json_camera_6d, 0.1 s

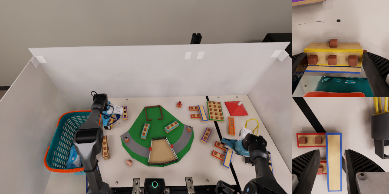R 476 289 824, 14 43 89, 86 39 -33, 37. L -235 151 986, 0 59 81, 1 81 -59, 85. Camera 905, -1 -63 -78
{"right": {"position": [0.476, 0.289, 0.824], "rotation": [0.490, -0.812, 0.317, 0.860, 0.390, -0.330], "gripper": 0.037}, "left": {"position": [-0.235, 0.151, 0.986], "rotation": [1.000, -0.007, -0.001, 0.005, 0.811, -0.586], "gripper": 0.085}}

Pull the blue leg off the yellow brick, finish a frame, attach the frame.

{"right": {"position": [0.476, 0.289, 0.824], "rotation": [0.490, -0.812, 0.317, 0.860, 0.390, -0.330], "gripper": 0.036}, "left": {"position": [-0.235, 0.151, 0.986], "rotation": [1.000, -0.008, 0.000, 0.006, 0.810, -0.586], "gripper": 0.044}}
